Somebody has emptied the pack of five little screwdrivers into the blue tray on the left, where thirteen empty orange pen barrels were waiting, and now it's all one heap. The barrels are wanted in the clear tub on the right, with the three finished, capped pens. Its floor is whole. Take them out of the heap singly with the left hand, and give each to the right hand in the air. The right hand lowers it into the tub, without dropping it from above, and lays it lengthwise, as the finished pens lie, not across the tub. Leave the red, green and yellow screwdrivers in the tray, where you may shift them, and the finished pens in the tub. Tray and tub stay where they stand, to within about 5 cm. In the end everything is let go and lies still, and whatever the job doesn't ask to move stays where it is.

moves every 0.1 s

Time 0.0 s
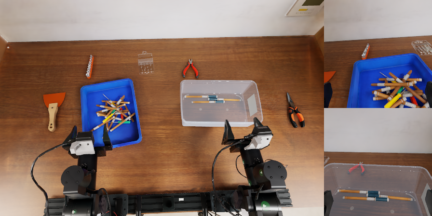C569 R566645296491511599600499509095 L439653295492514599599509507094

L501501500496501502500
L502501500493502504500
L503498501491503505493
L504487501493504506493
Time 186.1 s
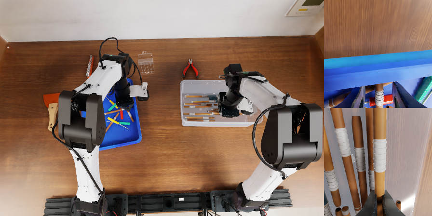C569 R566690314497600494498494400007 L463691325503598478517478404029

R500506497 L504507496497499498500
R500503498 L505505497498499498500
R500501498 L505504497499499497500
R500501498 L505503498499499497500
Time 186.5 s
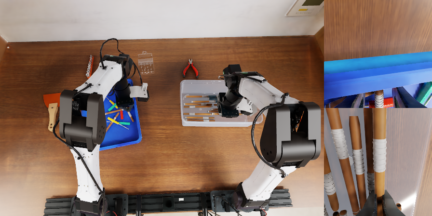C569 R566691313497600493498493400007 L463692325503597478517477404029

R500501498 L504502498499499497500
R500501498 L504502497
R501501498 L503502497
R501501498 L502502497
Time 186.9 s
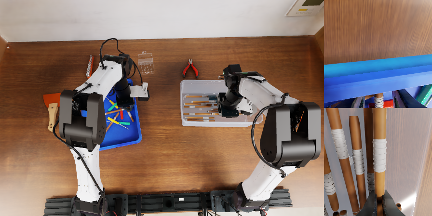C569 R566691313497600493498493400007 L464692325506597477517477404029

R501501498 L501502497
R501501498 L500502497
R501501498 L500501498
R501501498
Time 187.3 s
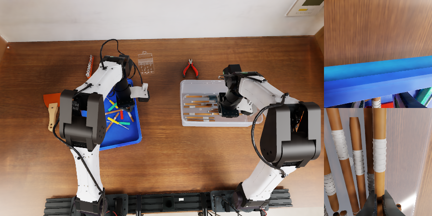C569 R566691313497600493498493400007 L464692324506597477518476405029

R500501498
hold
R500501498500501500514 L500500500500500501472
R500501499500501500512 L500500501500500501472
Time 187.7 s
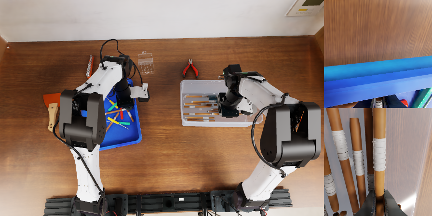C569 R566691313497600493498493400014 L464692324506597477518476405008

R500501498500501500508 L500500501500500501493
L500500501500500501494
R500501498 L500500501500500500494
L500500501500501500494
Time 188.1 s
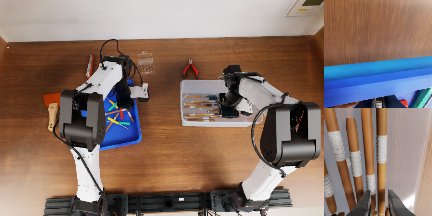C569 R566691313497600493497493400018 L464692324506597476518476405007

R500492502503500501500 L500497502501501500494
R500484505506500501500 L500495502
R499469510511500501500 L500489503503500500494
R498455514516500501500 L500483504505500500494
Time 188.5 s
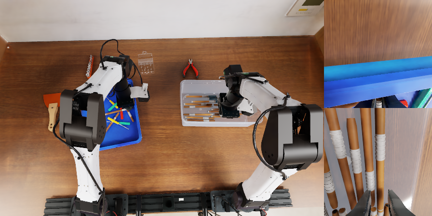C569 R566688313497600497497497400018 L464692324506597476518476405007

R498452515517500501500 L500479505506501500494
R498445513519499502500 L502469505508500499494
R497440510521499502500 L504458505510499498494
R487441505523495502500 L509451503509497498494
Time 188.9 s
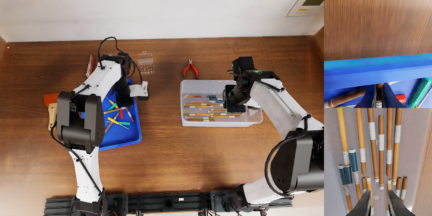C569 R566672317497599517497517401018 L465688324507598480519479404007

R478448500523492502500 L513451499507495497494
R467466494520488502505 L519457498505492496494
R461479489517486502505 L526459499505491495494
R467487488512488501500 L525463500505492495494
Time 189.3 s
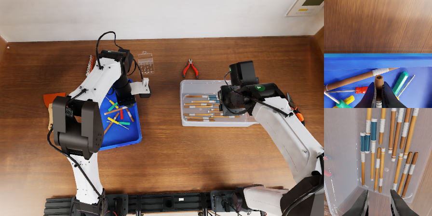C569 R556663316491593536508537407022 L468680322509598480526478406007

R467489488511488500505 L526464499504491494494
R465488489513487500505 L527463497502490494494
R467488490512488501500 L526465497502490494494
R467487489513488501500 L529464497503490494494
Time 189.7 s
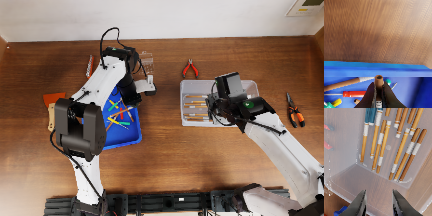C569 R545662313485588545520547414027 L474676320513597477534474410007

R465487489514488501500 L529464494502489493494
R468488488512489501500 L527464495503490494494
R468488489513489501507 L528463495503490493494
R465488489514488501507 L529462494502489493494
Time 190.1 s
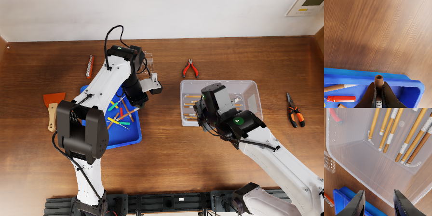C569 R533660309478582553531558424031 L481671317518595476542470414007

R469489488512489500500 L527464494502490493494
R469488488512489500505 L528464494502489493494
R466487488514488501505 L528463492501489493494
R469487489513488501500 L526464493501490494494
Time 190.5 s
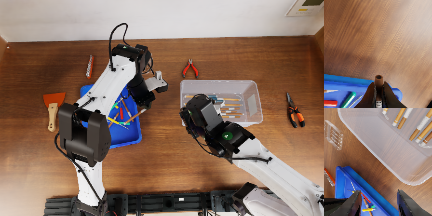C569 R520659306469575559540566437037 L488667314523594474550466421007

R469488488513488500500 L525465494502491494494
R466488488514487500500 L523466494502492494494
R469488489513488499500 L519468494503493494494
R469490489513487498507 L516469496503494494494
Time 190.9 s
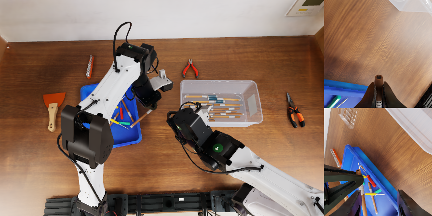C569 R509656302460567563546574451039 L493664312527593473556462426007

R466491490514487499507 L514471497504496494494
R471495491512488498500 L512473498504497495494
R474502497510491498500 L510475498505499496494
R475503503510493499500 L508476498505500496494
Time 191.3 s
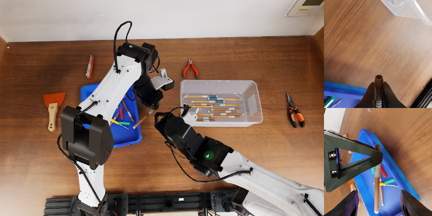C569 R498654301451557566548581465043 L494663311528592473558461428007

R479504503508494498500 L506477499505500496494
R486506505506496498500 L506476499506501496494
R489504508506498500500 L506477499506501496494
R490504509505499500500 L505479499505501496494
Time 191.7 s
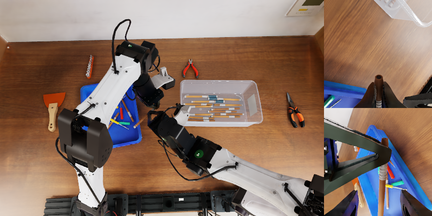C569 R493656304449553568547583471043 L495659311530592476557462427007

R492505508504499499500 L504487499503500498494
R493503507503499500500 L502497500
R494500506503499500500 L501502499
R494500506503499500500 L500503500
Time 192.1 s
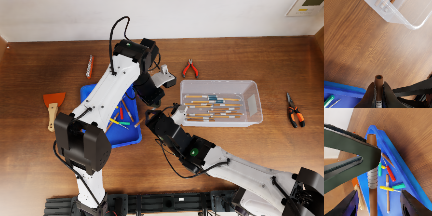C569 R491658306449551569546584472043 L496656311532592478556463426007

R494499507503499501500 L499503500
R493499508504499501500 L499503500
R495498506503499500500 L499503500
R497498503 L499503500
